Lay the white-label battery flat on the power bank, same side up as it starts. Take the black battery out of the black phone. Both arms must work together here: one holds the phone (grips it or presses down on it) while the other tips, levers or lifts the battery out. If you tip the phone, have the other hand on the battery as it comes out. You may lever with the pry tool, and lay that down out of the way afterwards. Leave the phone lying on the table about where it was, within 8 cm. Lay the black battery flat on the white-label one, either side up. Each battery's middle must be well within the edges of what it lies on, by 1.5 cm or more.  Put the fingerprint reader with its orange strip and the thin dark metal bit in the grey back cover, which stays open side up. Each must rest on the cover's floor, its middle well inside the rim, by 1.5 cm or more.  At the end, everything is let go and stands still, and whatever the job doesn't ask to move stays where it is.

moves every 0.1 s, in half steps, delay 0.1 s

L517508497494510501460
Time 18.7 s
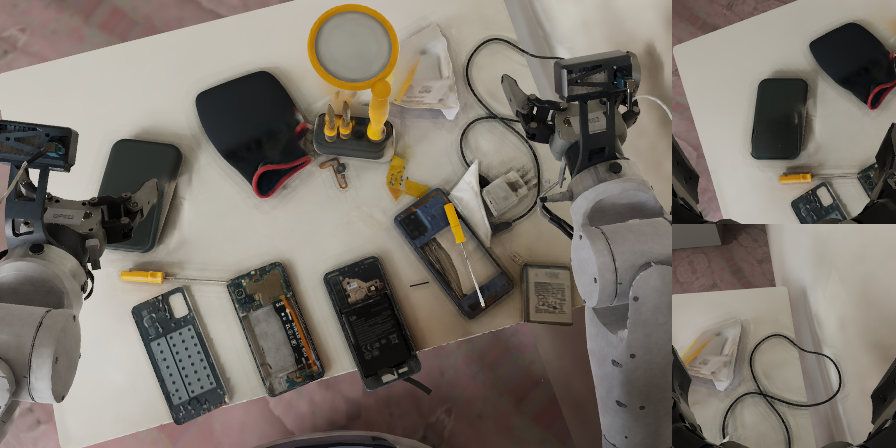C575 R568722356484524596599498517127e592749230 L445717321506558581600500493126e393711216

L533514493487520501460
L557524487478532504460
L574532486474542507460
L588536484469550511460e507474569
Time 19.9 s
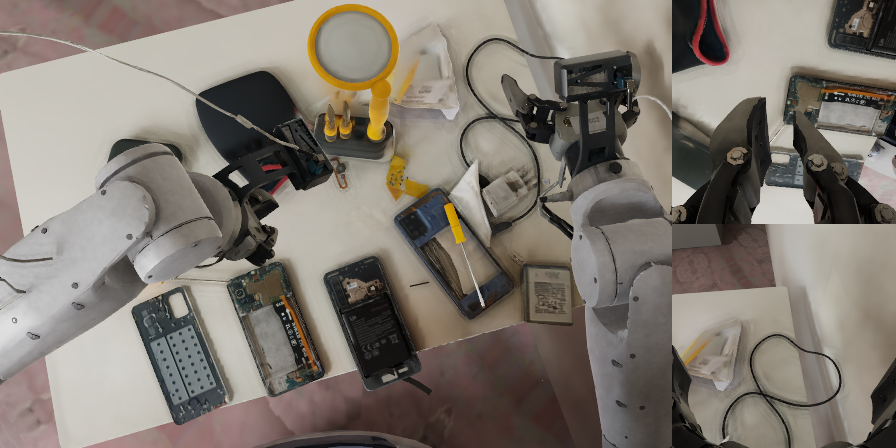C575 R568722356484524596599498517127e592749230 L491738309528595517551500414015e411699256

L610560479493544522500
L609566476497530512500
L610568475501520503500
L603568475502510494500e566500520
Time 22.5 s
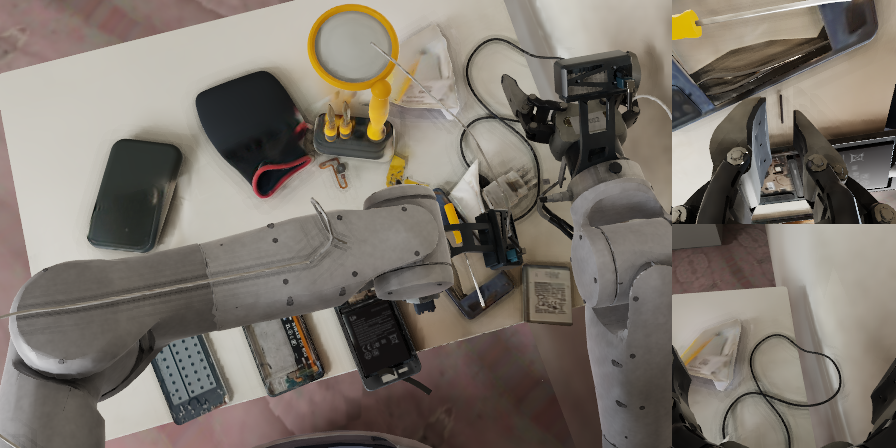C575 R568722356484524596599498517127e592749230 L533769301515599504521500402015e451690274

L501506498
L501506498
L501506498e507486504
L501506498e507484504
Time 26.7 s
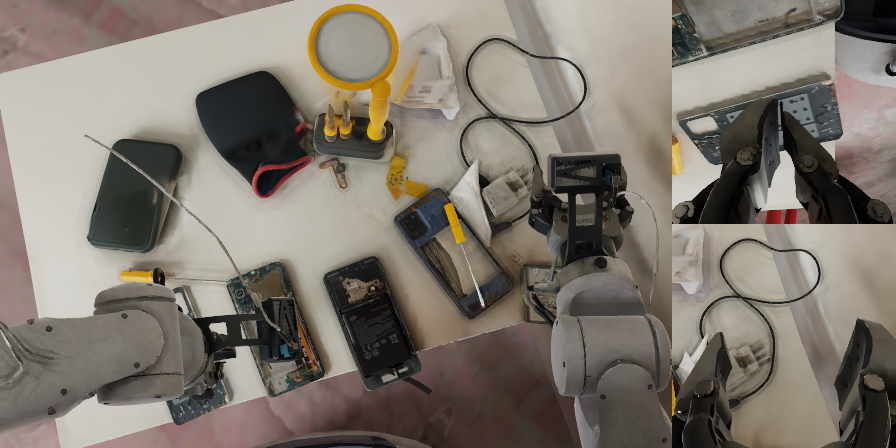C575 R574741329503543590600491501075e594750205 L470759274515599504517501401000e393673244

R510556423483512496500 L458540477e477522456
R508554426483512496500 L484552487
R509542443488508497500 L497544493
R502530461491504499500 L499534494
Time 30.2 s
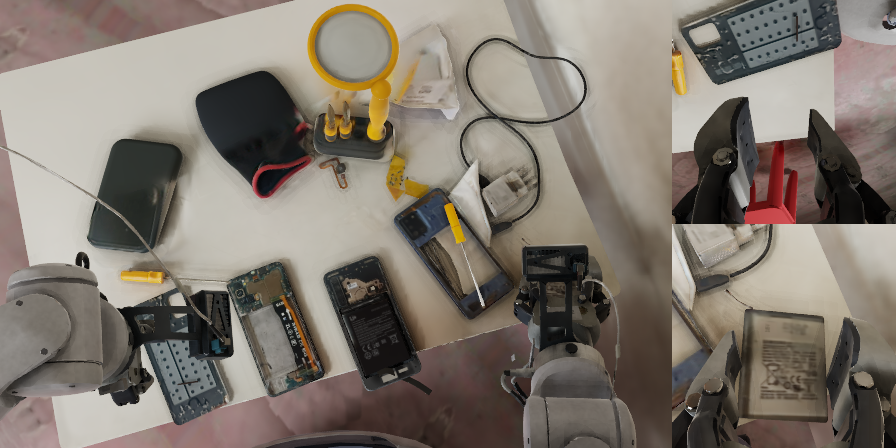C575 R574760306510555583599483499062e595743182 L453741274508600500516499401035e385666229

R503492502 L446398546503498509500
R503494502 L450406543503498509500
R503494502 L461432530503500507500
R503496502 L468454522503498507500
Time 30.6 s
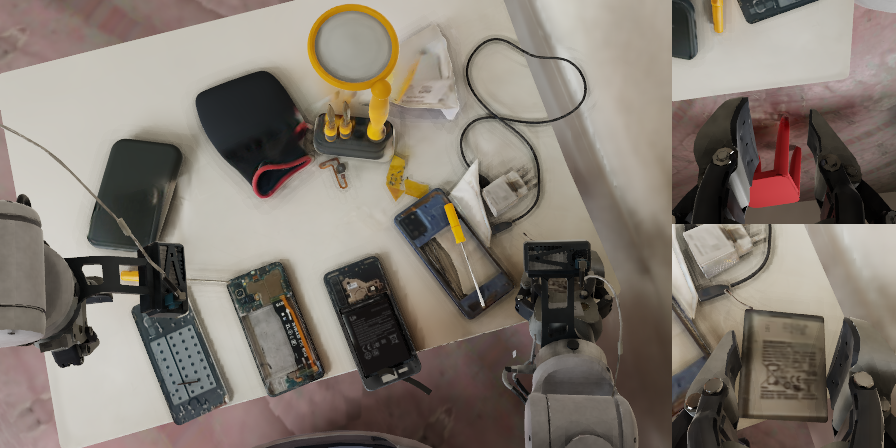C575 R574759307510555583599483499062e595744183 L443722282502600501516500401035e386658227

R502496501 L484480509
L492492504
L498500499
hold
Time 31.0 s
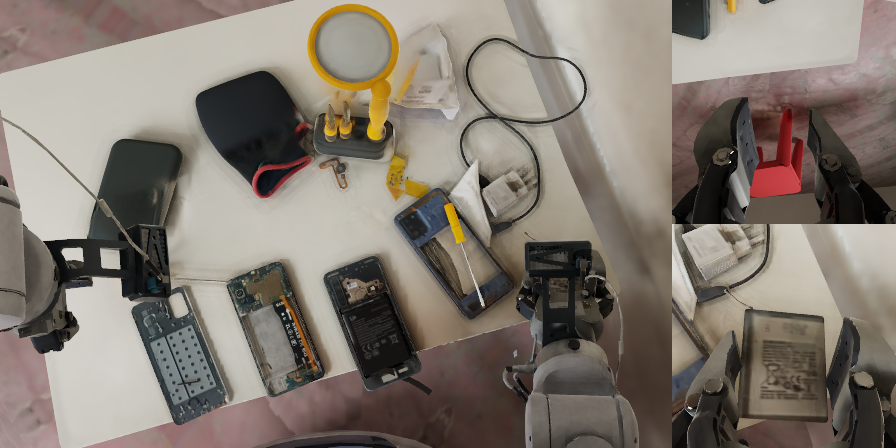C575 R574759307511554583598483499062e595744184 L440717284500600501517501401035e387652226

hold
R476494508500494500490
R451490513500486500490
R412486521500474500490
R387482526500468500490
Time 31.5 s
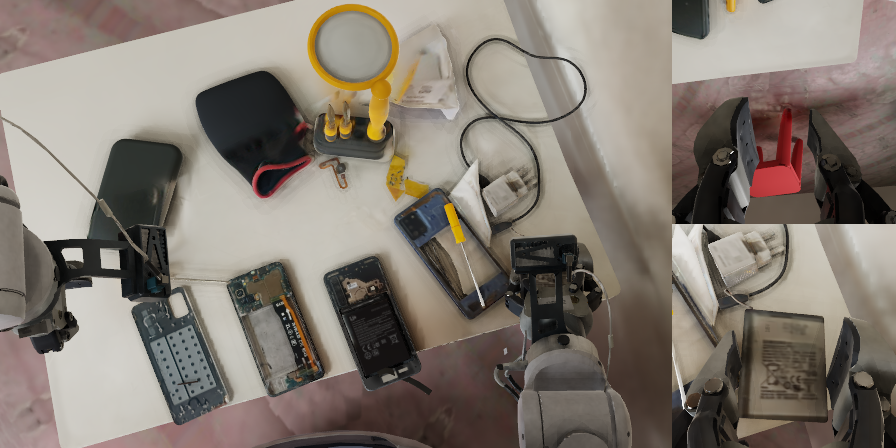C575 R568757309505554584598482505062e594746188 L440717284500600501517501401035e387652226

R370478529500464500490
R366476531499462502490
R364480532501462503490
R363482529502464501490
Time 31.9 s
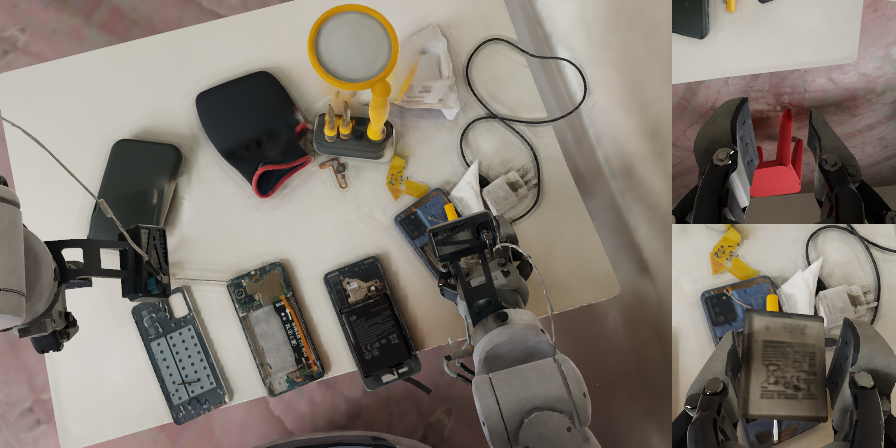C575 R543753315484554582594482530062e591750202 L440718284500600501517501401035e387652226

R362492524499462502490
R360492523499460502490
R363498522500462500490
R362500519500462500490
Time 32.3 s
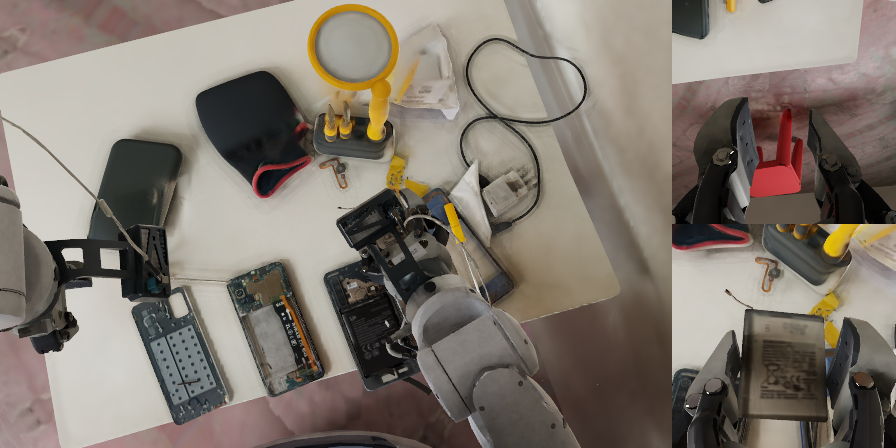C575 R516752320463554575583483554062e583752217 L440718284500600501517501401035e387652226

R362502516500462500490
R362502519500462500490
R361502518500460500490
R364502518500462500490
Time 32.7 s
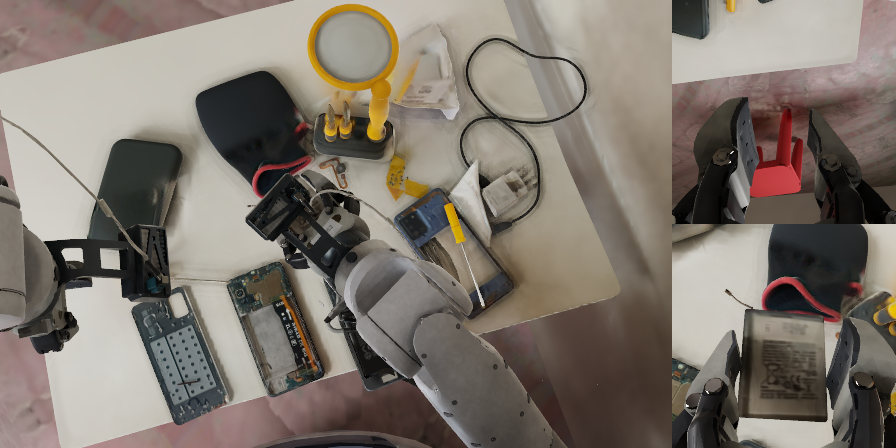C575 R489752323443554562565483574061e573751232 L440718284500600501517501401035e387652226

R365504516500462500490
R365504516500462500490
R365504519498462499490
R366504517498462499490
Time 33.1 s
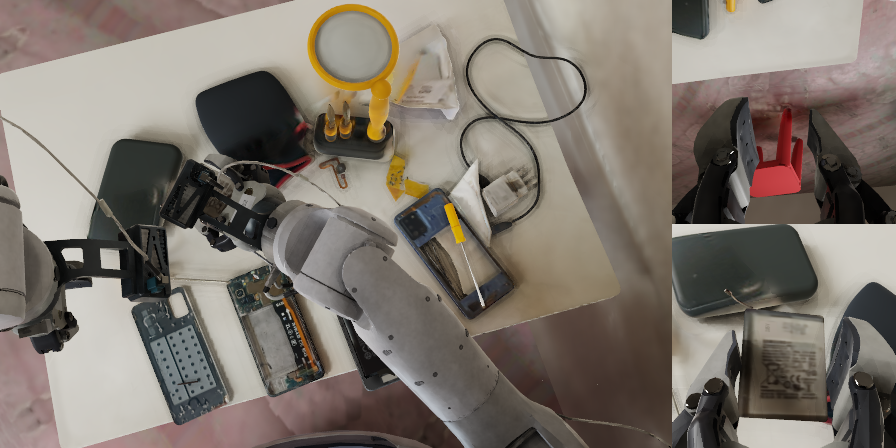C575 R462753326428553545542483589061e561743246 L440718284500600501517501401035e387652226

R385510515501468498490
R403520512499474497490
R441540509499484497490
R472554506499492497490
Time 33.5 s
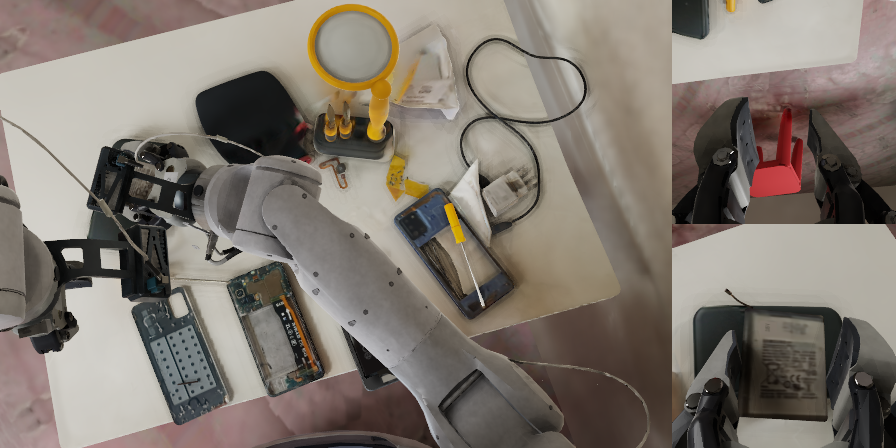C575 R440755329420553529523483596061e548731258 L440718284500600501517501401035e387652226

R493554500e501488513
R495536497e505492511
R500516500
R501508498
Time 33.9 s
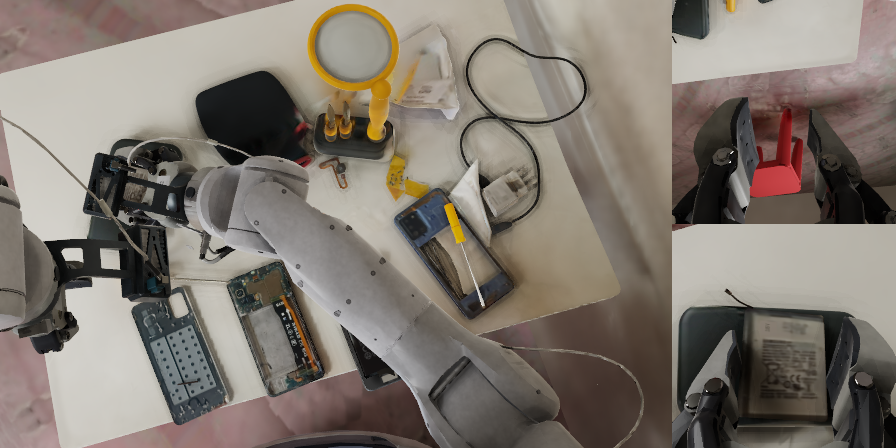C575 R438763330420554526520483596061e547728260 L440718284500600501517501401035e387652226

hold
hold
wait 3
R500502500500500500515
R500502500500500500515
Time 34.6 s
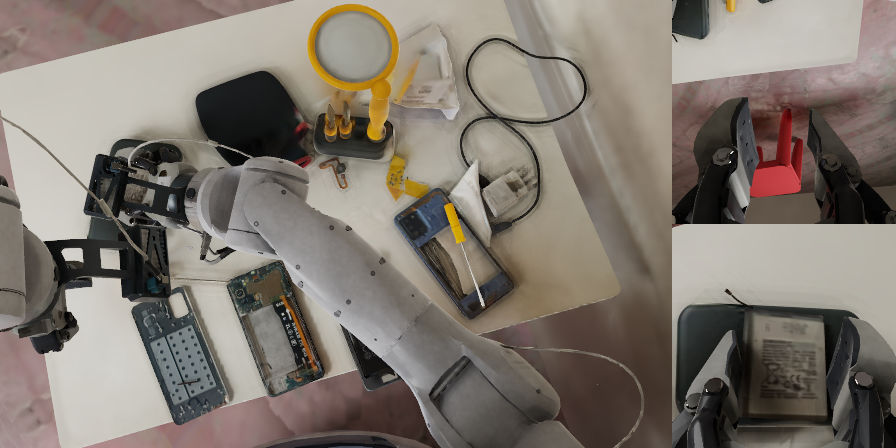C575 R438763330420554526520483596062e547728260 L440718284500600501517501401035e387652226

R500502500500500500512
hold
R507470497
R513438494
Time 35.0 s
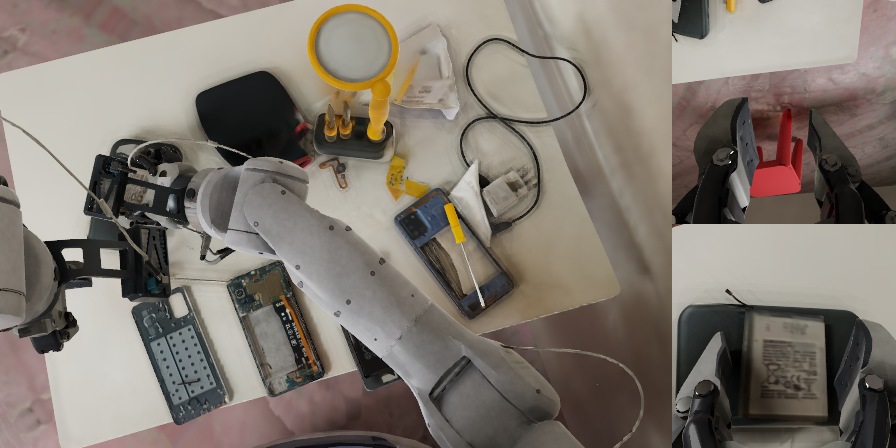C575 R438763329420554526520483596075e548729260 L440718284500600501517501401035e387652226

R554426490503520499462e550536485
R596440489503542495462e569560464
R624474476503554492474
R630486471504558493492
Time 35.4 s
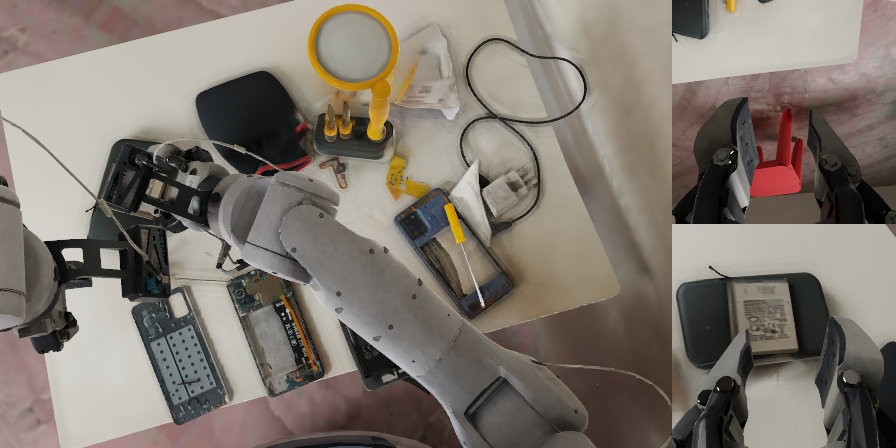C575 R453752329430557543540481590042e557736256 L440718284500600501517501401035e387652226

R635498470501560491500
R635498470498562492500
R633506485498562492500
R632518496498562489500
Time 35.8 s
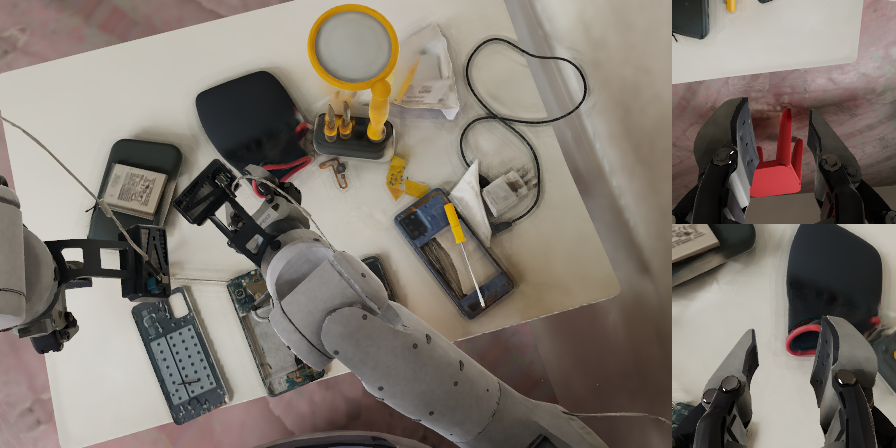C575 R482752326462561569574475563037e566745245 L440718284500600501517501401035e387652226

R610536525496554488500
R587548546496544488500
R563546546497532491500e474502488
R541530536497522493500e471504486
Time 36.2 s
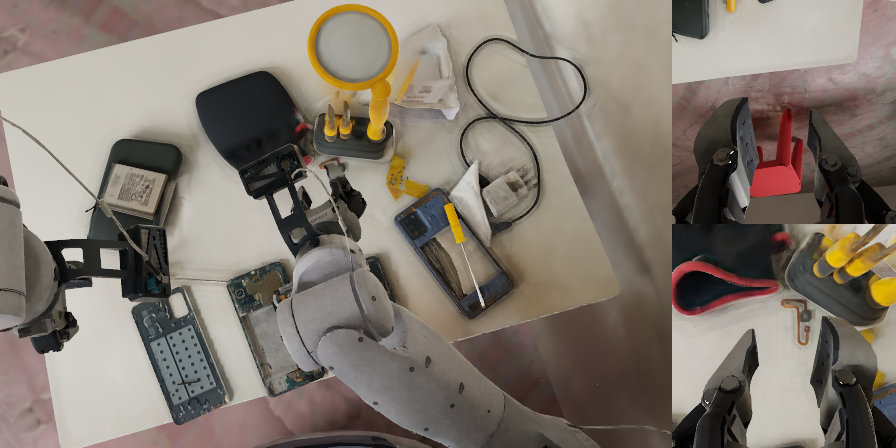C575 R503759331494564577589469533037e567747242 L440718284500600501517501401035e387652226

R516518515497510498500
R508506506
R502500501
hold
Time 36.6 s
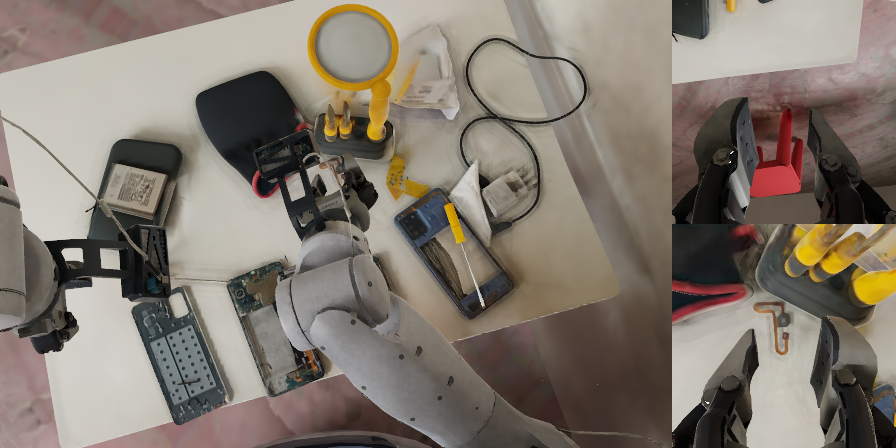C575 R507762334500565576590467528037e564747240 L440718284500600501517501401035e387652226

hold
R501518510
R499538519502496501500
R501544513
R507538504
R503520499498502499469e488506482
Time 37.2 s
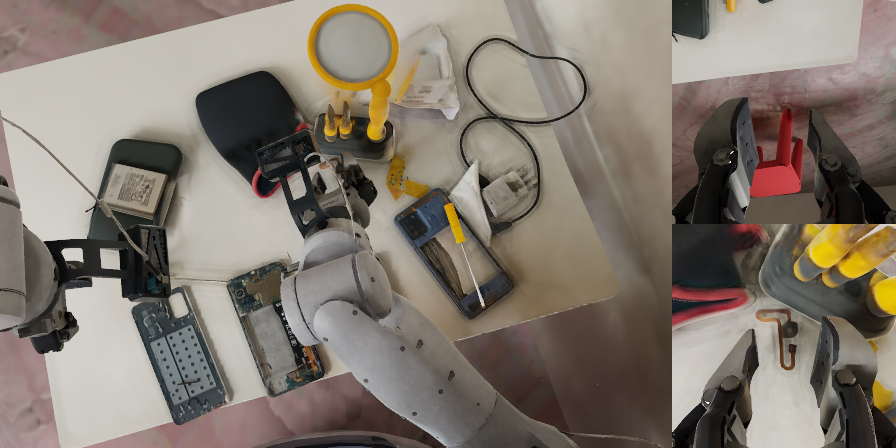C575 R506768337498564577590468529037e565748239 L440718284500600501517501401035e387652226

R503510499498502499469e485504483
R499508497497500501481
R501506498498500499490
R502506497498500499490
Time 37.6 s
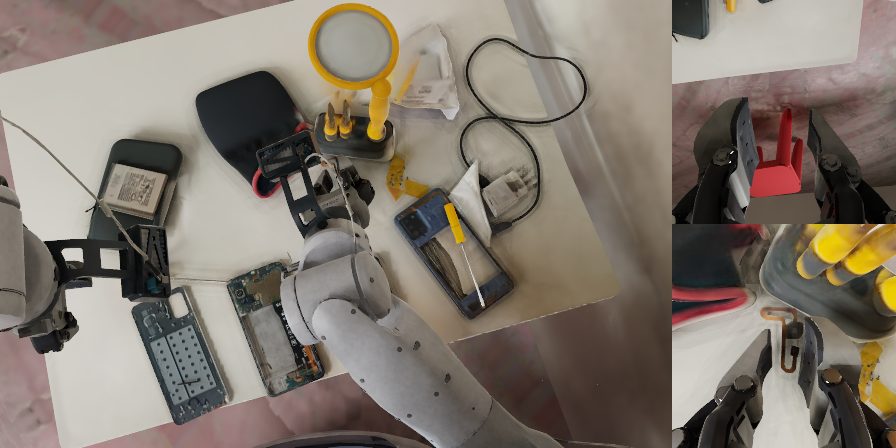C575 R507769337499564577590467529018e563748238 L440718284500600501517501401035e387652226

R502506497498500499490
R504484491
R507462483
R506448484e487502487
R501446488e481504482
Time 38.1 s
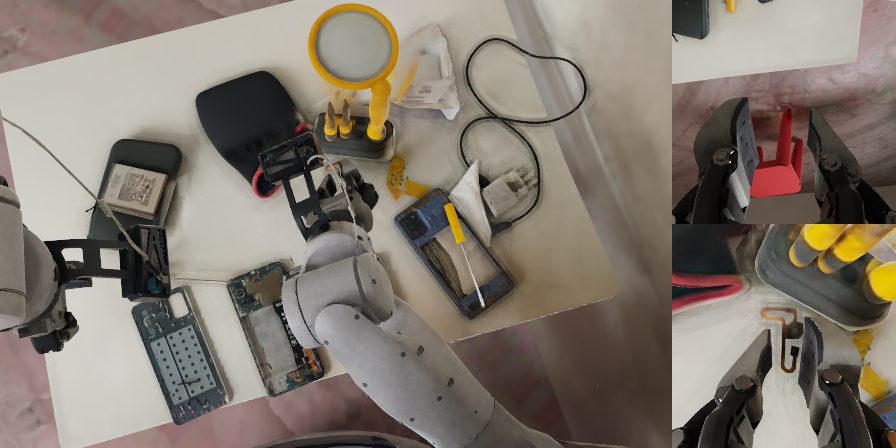C575 R508765335500565576590467529018e563748237 L440718284500600501517501401035e387652226

R498470492
R500486500
R501494503
R501494503
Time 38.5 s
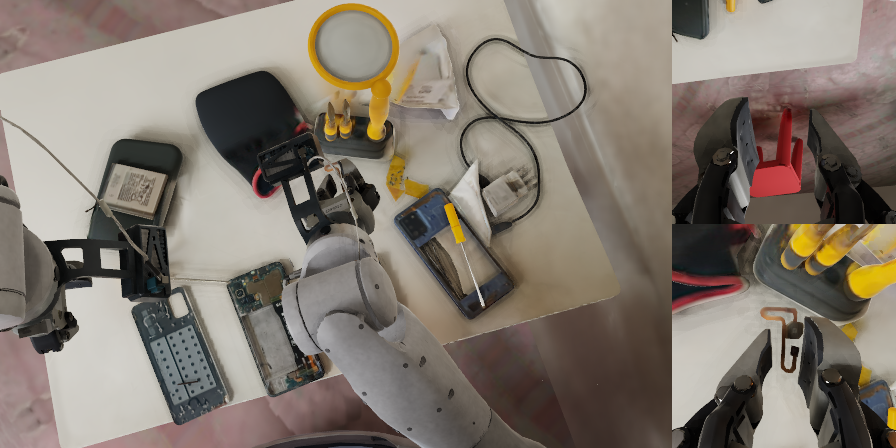C575 R508761333499565576590467529018e561749235 L440718284500600501517501401035e387652226

R501494503
R501494503
R499494502
R499494502
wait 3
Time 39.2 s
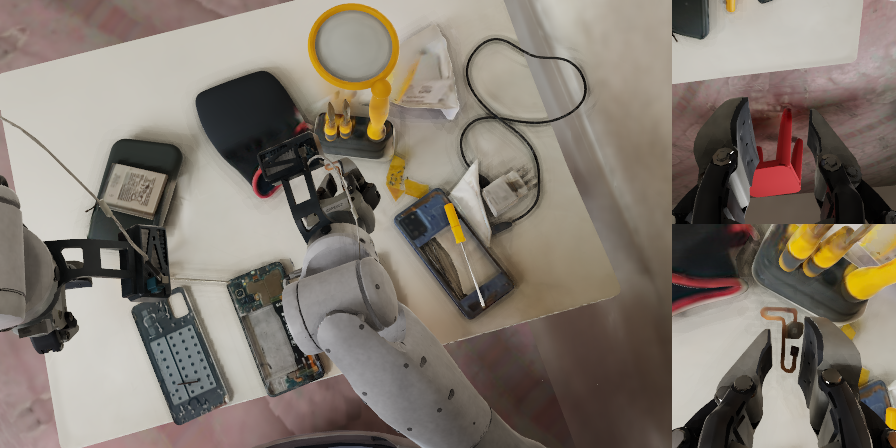C575 R508760334499565576590467529018e561749235 L440718284500600501517501401035e387652226

hold
R486494481500488500490
R473488461500476500490
R451484429500458500490
R435480409500446500490e522516452
R419486398500444500490e513514451
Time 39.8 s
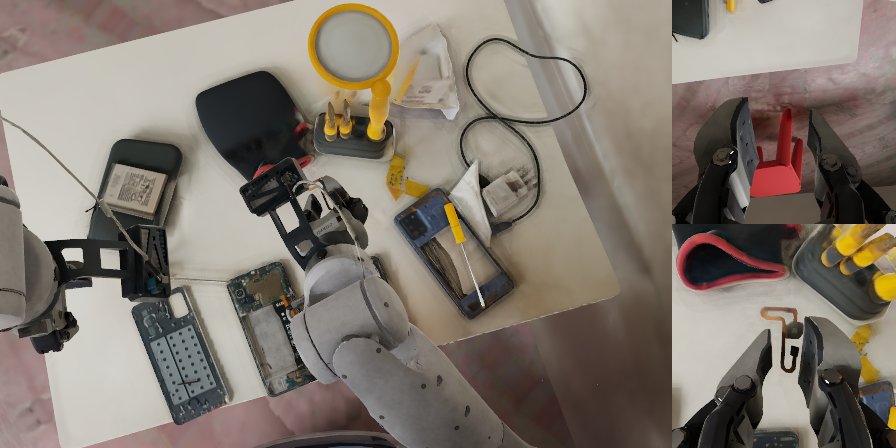C575 R501757324483565574581466548018e564750232 L440718284500600501517501401035e387652226

R407498395499444502490
R398508397499444502490
R398512401498444499490
R398512401498444499490
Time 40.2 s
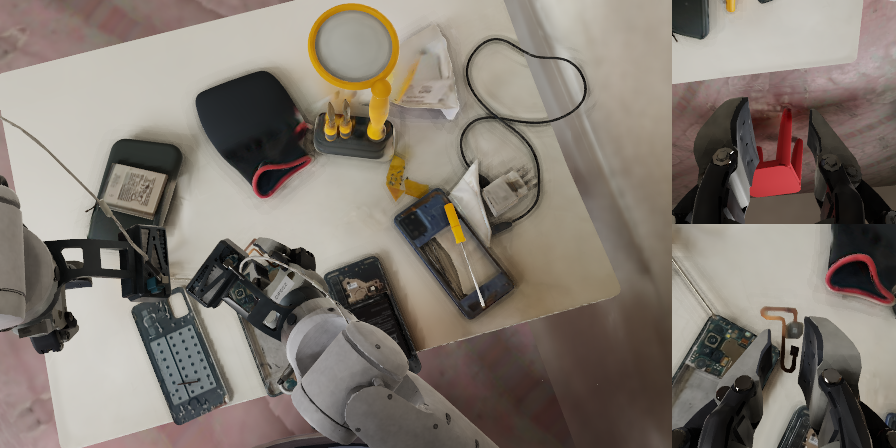C575 R481756304454565561556467576018e567752226 L440718284500600501517501401035e387652226

R398510404500446500490
R411516417500454500490
R422520426500460500490
R452540454501474498490
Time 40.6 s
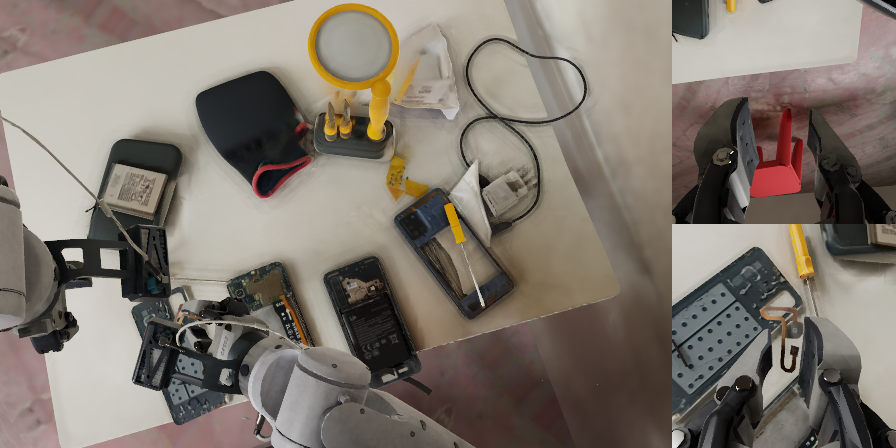C575 R462758286436564541526467591018e566752227 L440718284500600501517501401035e387652226

R476554475501486498490
R495554489
R500542493e506504487
R501522496
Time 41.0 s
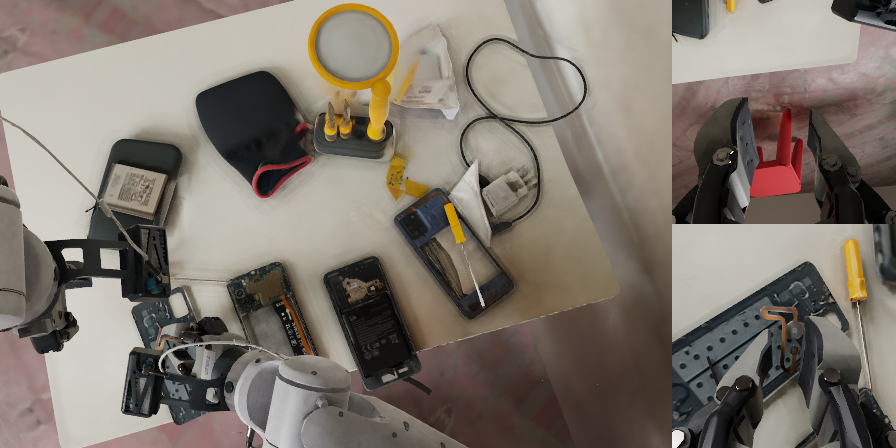C575 R457766282432564536517466592018e567752227 L440718284500600501517501401035e387652226

R502512497
R502504501
hold
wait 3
R500500500498500499515
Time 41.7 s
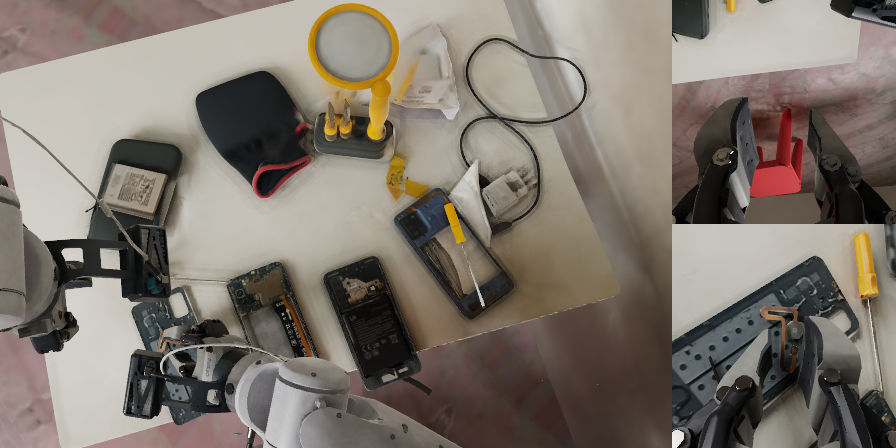C575 R457768281432565536517466593018e567752226 L440718284500600501517501401035e387652226

R500496500498500499515
R500496500500500500512
Le507476497
R503468502 Le508470496
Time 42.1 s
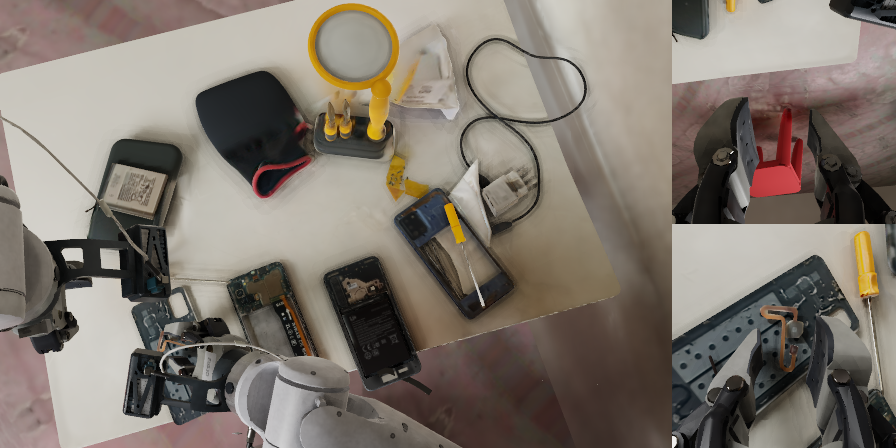C575 R457768281433565535517467593031e567752226 L441718284500600501516501401035e387652226

R507436504501500503500 L496500499
R548432529502492516469
R591452551503484524469
R628482575489492524481 L522516503502498497500e514468507
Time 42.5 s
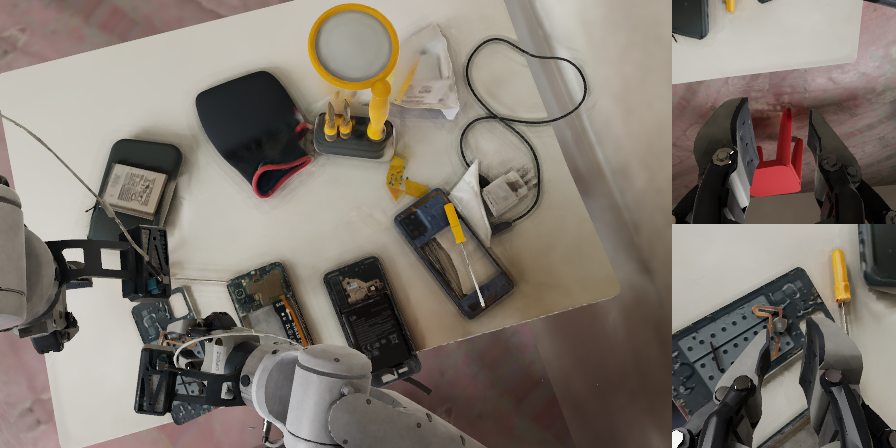C575 R463759283426560531513469594010e570752228 L440718284500600501516501401035e388649226

R627490572471496526500 L544532505503496495500e523462520
R615500569451504523500 L569554505504492493500
R599506561440508518500 L591570508507490490500
R581506551437510516500 L605580500504492491500
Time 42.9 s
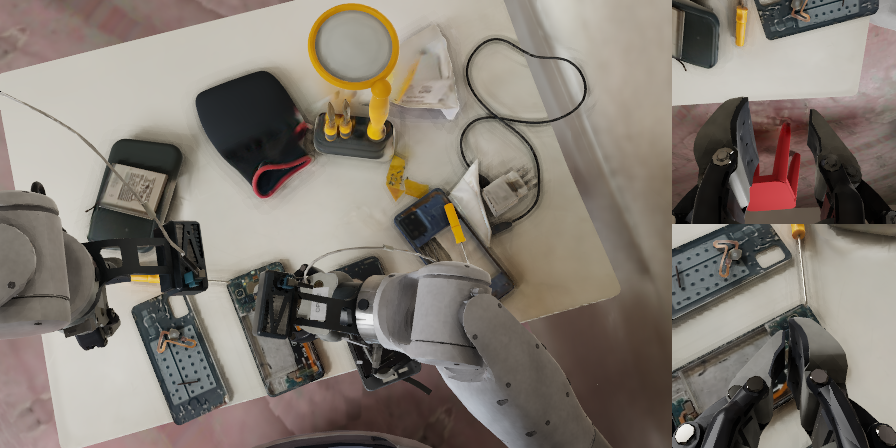C575 R485757294415551512513498599000e588750230 L452725286505600506522505403035e392645232

R572508548435512515500 L609578498507494490500
R565510543438512514500 L613574493508494491500
R560508540441510513500e539472538 L613572486506494492500
R545508530457508510500e540474534 L614568480507496493500e568538589
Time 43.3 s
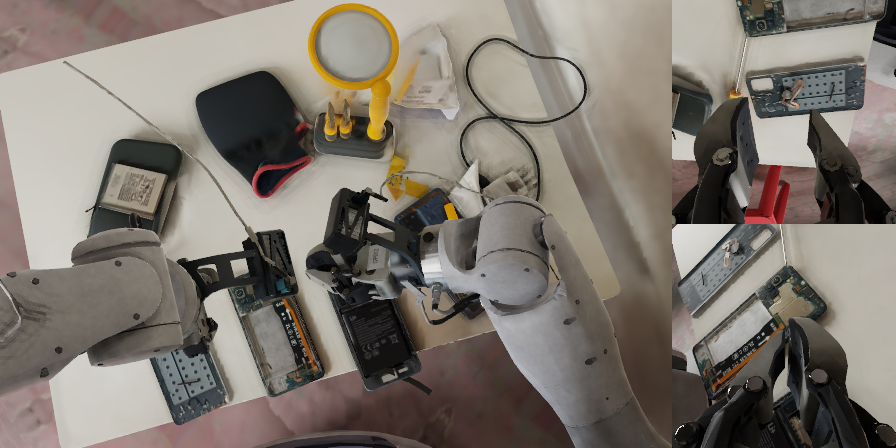C575 R498758301409542496516545588000e592747236 L474740287512598513530509405035e403646248

R533510522473506504500 L615566478507498493500e573550585
R511504505487502501500 L620564471506498492500
R503502502 L618562475507498493500
Re521486512 L609558474509498494500
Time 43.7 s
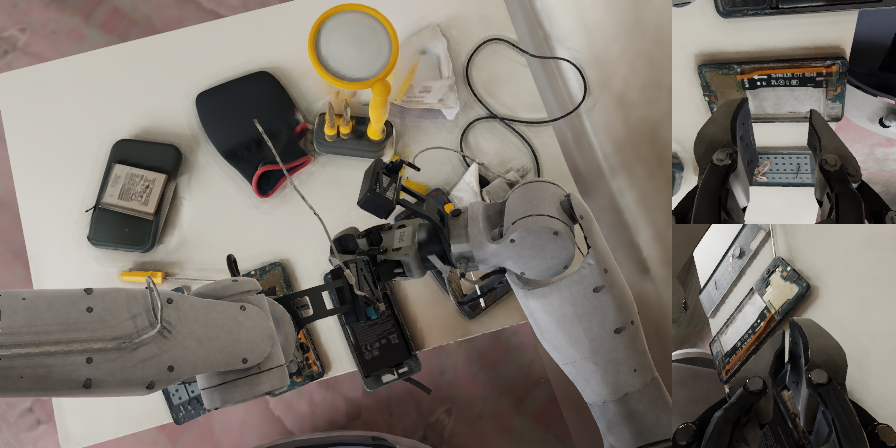C575 R504759305408537492518560578000e597743240 L498753283517597519534512407035e418654264

Re524484514 L602554476508498496500
L573540484505500496500e567550530
L546526492e539538517
L517514499
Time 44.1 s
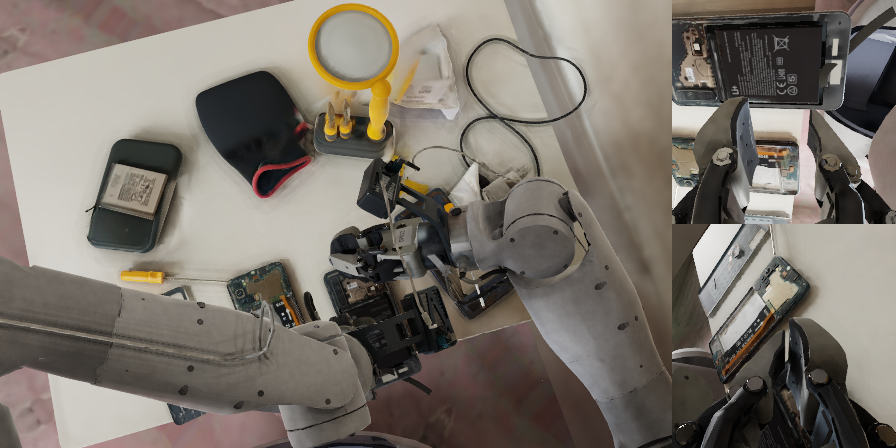C575 R504759305408538492518559579000e600742241 L516761278520595523536514408035e434664273

L503506502
L497502505
L497502505
L497502505
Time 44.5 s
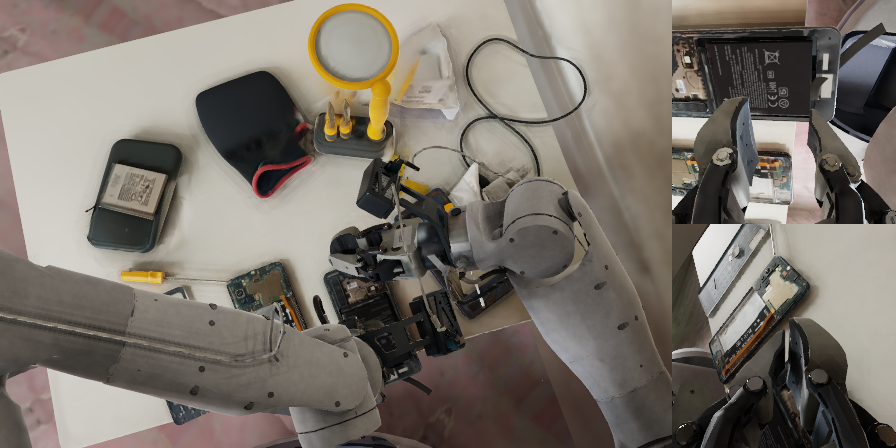C575 R504759305408538492518559578000e600742241 L518763278521595523537514408035e436666274

L496502507
L495502504
L496502502
hold
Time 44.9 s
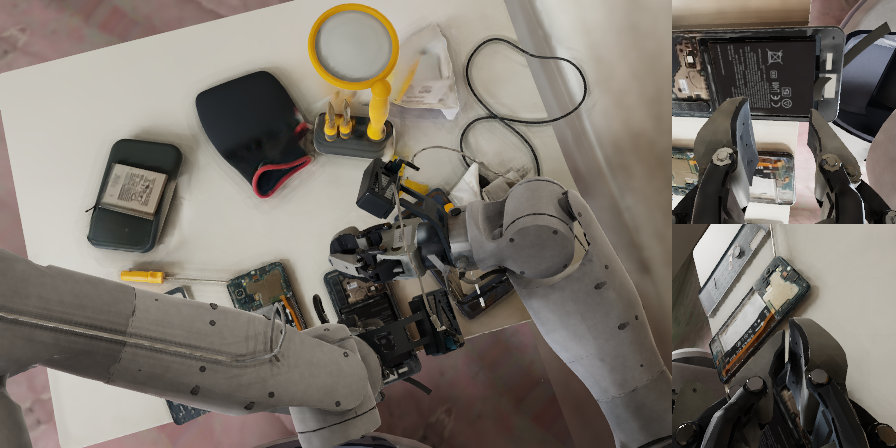C575 R504759305408538492518559578000e600741242 L518763278520595523536515408035e436666274

hold
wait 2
R497516493
R493530488
R496534485
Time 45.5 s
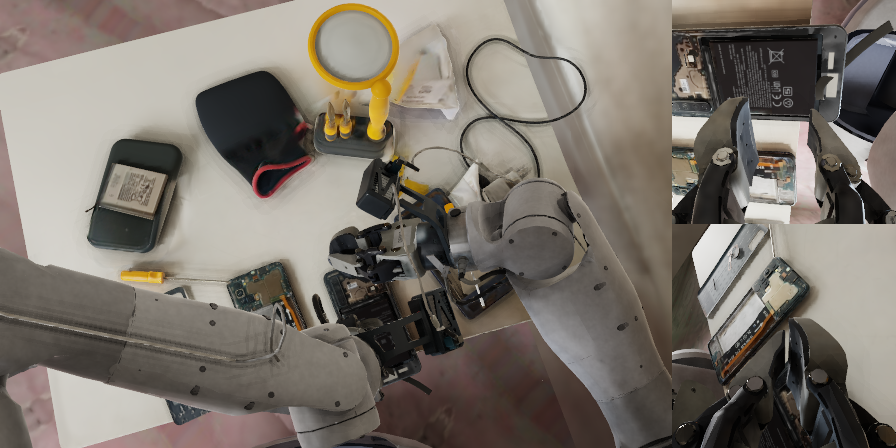C575 R503760304408538493518559579000e600742241 L517763278520595523536515408035e436666274

R499526490
R502520494 L501508498501498498500
R502520494 L502516497
R503524492 L501524491
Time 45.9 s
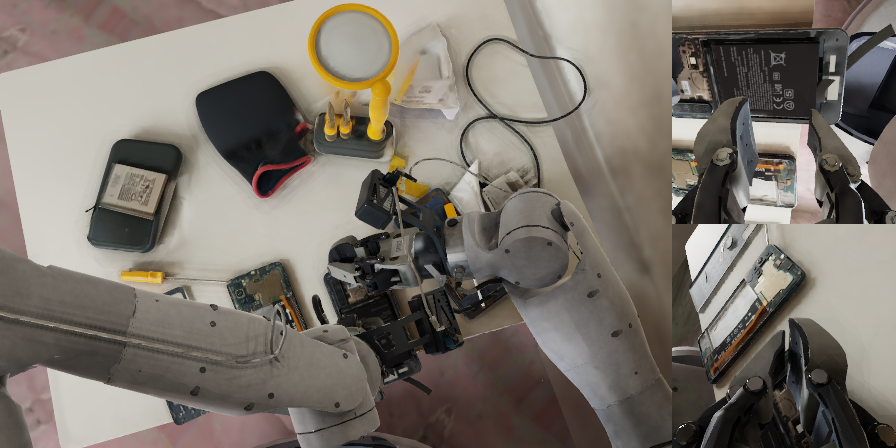C575 R503764303407537493517559579000e600742239 L518764279521595524537515408035e436666274

R506530492 L503524492
R506530492e506498499 L501516496
R506530492496498495500 L498506499
R508530491496498492500
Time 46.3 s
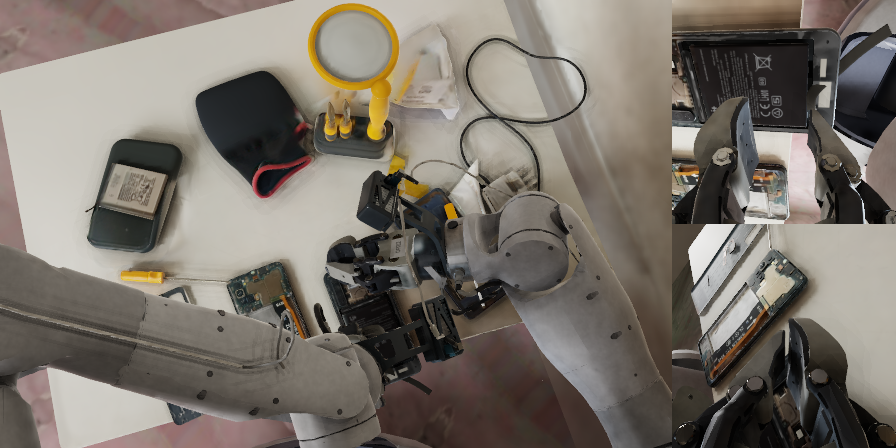C575 R503763303406534493516559580000e600743239 L518767277521595524537515408035e437669274

R508530491496498492500
R508530491496498492500
R508530491496498492500
R508530491496498492500
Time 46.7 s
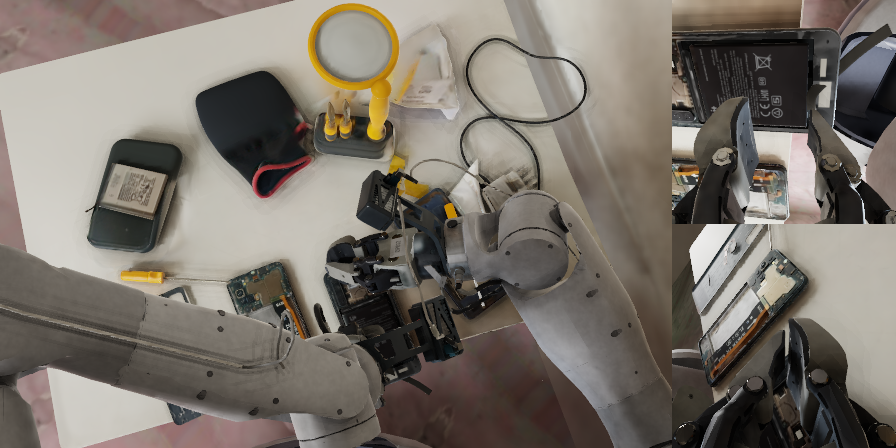C575 R502763303406534493515559579000e600742240 L518767277521595524537515408035e437669274

R508530491496500492500
R508530491497500493500 L502504501
R508530491497500493500 L503508502
R508530491496498492500 L503510499
R508530491496498492500 L501510498
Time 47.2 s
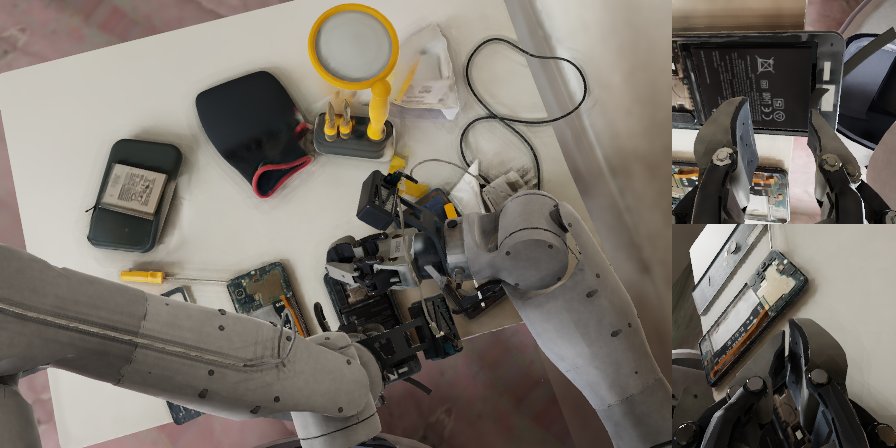C575 R502763303406534493515559579000e600742240 L518768278521595524537515408035e438669275

R508530491496498492500 L501510498
R508530491496500492500 L498508499
R508530491497500493500 L497504498
R508530491497498493500 L495498497
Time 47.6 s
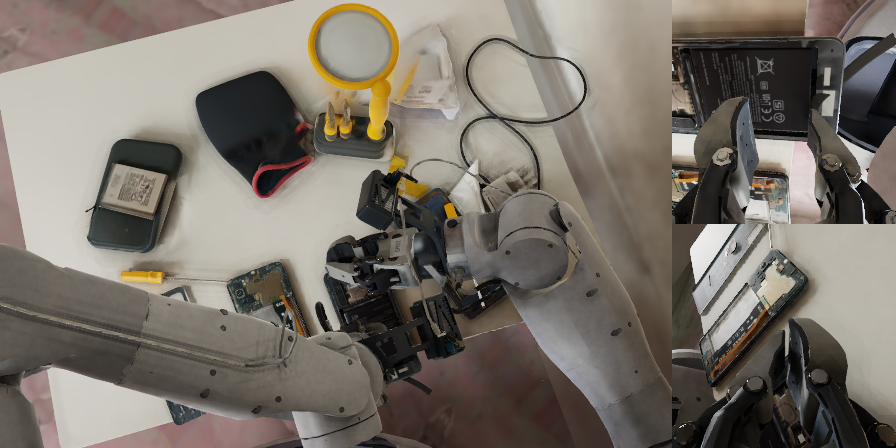C575 R502763303406534493515559579000e600742240 L519768278522594525537515408035e438670275

R508530491496498492500 L496496499
R508530491496500492500 L496496499
R508530491496500492500 L498500499
R508530491496500492500 L500504500
